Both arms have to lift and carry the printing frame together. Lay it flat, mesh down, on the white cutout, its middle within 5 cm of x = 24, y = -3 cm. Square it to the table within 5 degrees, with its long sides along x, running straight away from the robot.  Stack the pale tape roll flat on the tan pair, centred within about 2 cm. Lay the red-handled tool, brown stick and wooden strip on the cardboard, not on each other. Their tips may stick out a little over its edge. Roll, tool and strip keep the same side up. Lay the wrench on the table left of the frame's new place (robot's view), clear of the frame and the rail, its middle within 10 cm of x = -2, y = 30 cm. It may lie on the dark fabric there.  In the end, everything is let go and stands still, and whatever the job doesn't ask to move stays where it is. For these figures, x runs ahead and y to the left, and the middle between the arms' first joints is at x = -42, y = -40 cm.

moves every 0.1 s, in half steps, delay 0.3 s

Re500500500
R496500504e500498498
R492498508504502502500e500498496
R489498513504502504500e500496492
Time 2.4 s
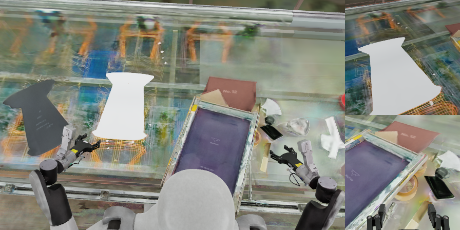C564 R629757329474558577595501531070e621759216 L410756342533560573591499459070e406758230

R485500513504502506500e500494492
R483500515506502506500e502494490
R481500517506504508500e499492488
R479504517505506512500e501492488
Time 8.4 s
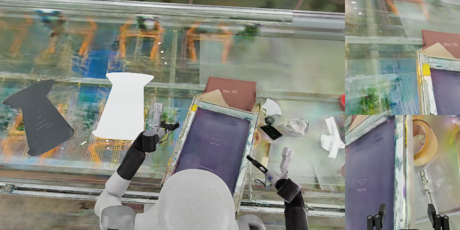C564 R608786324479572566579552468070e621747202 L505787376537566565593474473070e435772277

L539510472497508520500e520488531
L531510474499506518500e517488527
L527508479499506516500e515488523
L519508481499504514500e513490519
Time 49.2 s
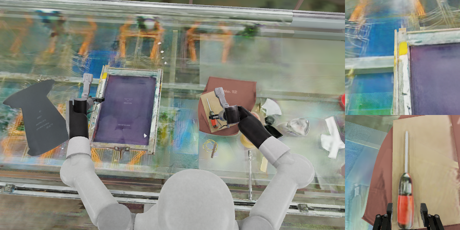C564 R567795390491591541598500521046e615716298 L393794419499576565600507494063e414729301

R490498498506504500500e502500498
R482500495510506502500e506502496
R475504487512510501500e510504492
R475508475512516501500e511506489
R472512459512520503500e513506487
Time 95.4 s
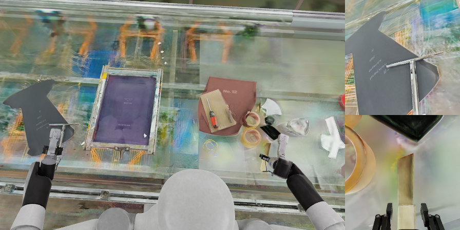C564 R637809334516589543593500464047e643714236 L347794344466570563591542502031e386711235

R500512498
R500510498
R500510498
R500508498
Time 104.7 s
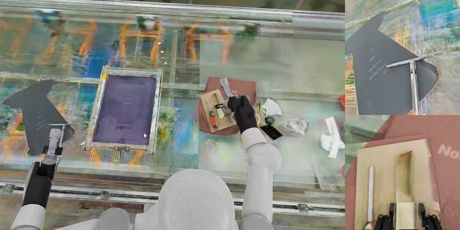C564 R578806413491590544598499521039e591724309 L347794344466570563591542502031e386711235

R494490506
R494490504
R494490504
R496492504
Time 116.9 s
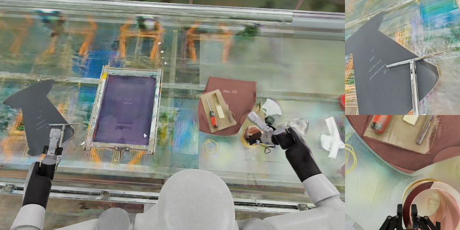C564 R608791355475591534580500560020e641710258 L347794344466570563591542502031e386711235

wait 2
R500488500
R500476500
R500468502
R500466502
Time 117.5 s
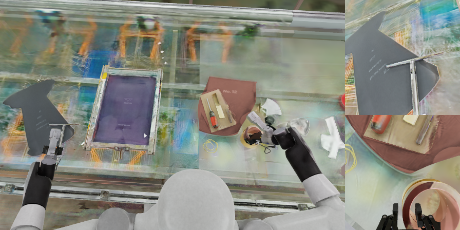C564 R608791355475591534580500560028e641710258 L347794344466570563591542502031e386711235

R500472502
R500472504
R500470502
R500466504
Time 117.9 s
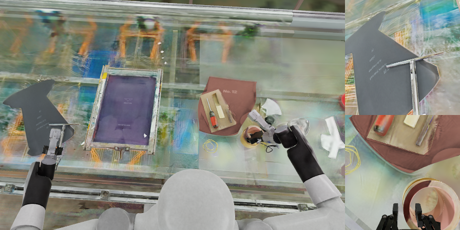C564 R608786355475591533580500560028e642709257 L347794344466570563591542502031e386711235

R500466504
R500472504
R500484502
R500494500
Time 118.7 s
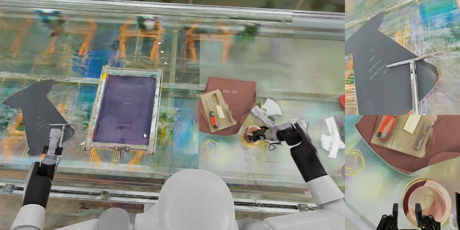C564 R608778355475591534580500560028e642708256 L347794344466570563591542502031e386711235

hold
hold
hold
hold
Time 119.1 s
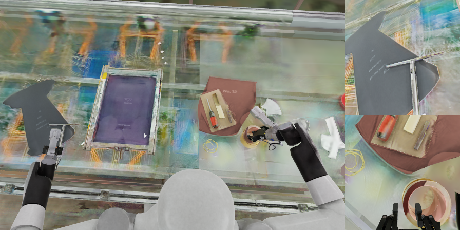C564 R608778355475591534580500560028e642708256 L347794344466570563591542502031e386711235

hold
hold
hold
hold
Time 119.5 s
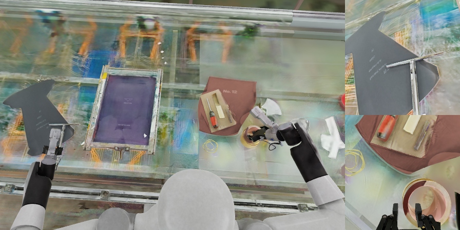C564 R608777355475591534580500560028e642708256 L347794344466570563591542502031e386711235

hold
hold
hold
hold
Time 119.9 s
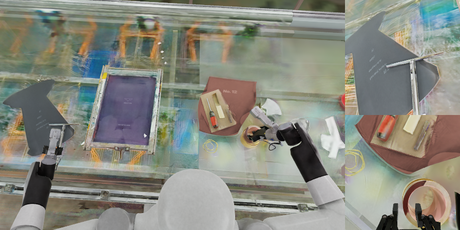C564 R608777355475591534580500560028e642708256 L347794344466570563591542502031e386711235

done
